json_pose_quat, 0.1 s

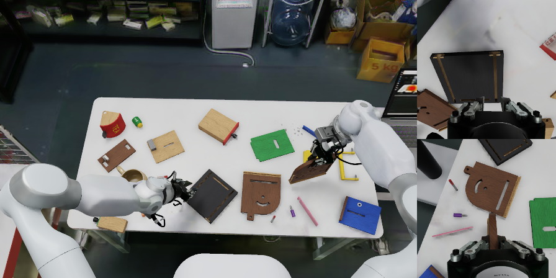R 547 -330 189, -8 25 -97, 95 31 0, 12. L 494 80 90, 42 -41 -81, 68 73 -1, 29. Camera 48 -13 1338, 46 3 -89, 3 -100 -2
{"right": {"position": [0.547, -0.330, 0.189], "rotation": [0.106, -0.584, -0.801, -0.076], "gripper": 0.012}, "left": {"position": [0.494, 0.080, 0.090], "rotation": [0.283, 0.347, 0.886, -0.119], "gripper": 0.029}}

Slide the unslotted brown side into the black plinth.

{"right": {"position": [0.538, -0.301, 0.197], "rotation": [0.105, -0.576, -0.807, -0.076], "gripper": 0.000}, "left": {"position": [0.481, 0.076, 0.113], "rotation": [0.309, 0.358, 0.870, -0.139]}}
